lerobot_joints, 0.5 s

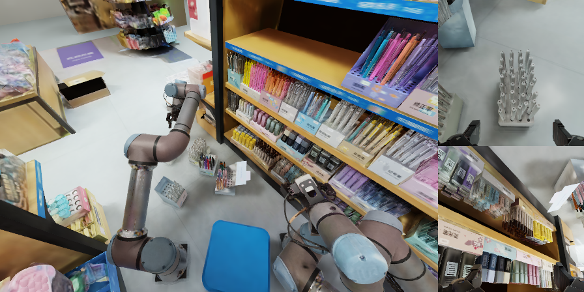R joints 127 -164 136 -113 -128 24, 150 -230 423, 86 -12 -50, 11 99 -5, 88. L joints 76 -35 29 -55 -81 17, 720 309 183, -43 27 -86, 54 84 -1, 87. Camera -129 68 966, 65 -4 -76, -9 -100 -3
{"right_j1.pos": 127.1, "right_j2.pos": -163.8, "right_j3.pos": 136.0, "right_j4.pos": -112.8, "right_j5.pos": -127.9, "right_j6.pos": 24.5, "right_grip.pos": 100, "left_j1.pos": 75.9, "left_j2.pos": -34.8, "left_j3.pos": 28.7, "left_j4.pos": -54.5, "left_j5.pos": -80.6, "left_j6.pos": 17.1, "left_grip.pos": 100}

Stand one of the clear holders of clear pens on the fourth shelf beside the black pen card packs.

{"right_j1.pos": 127.1, "right_j2.pos": -163.8, "right_j3.pos": 136.0, "right_j4.pos": -112.8, "right_j5.pos": -127.9, "right_j6.pos": 24.5, "right_grip.pos": 100, "left_j1.pos": 76.0, "left_j2.pos": -36.3, "left_j3.pos": 36.8, "left_j4.pos": -61.2, "left_j5.pos": -80.4, "left_j6.pos": 17.6, "left_grip.pos": 100}
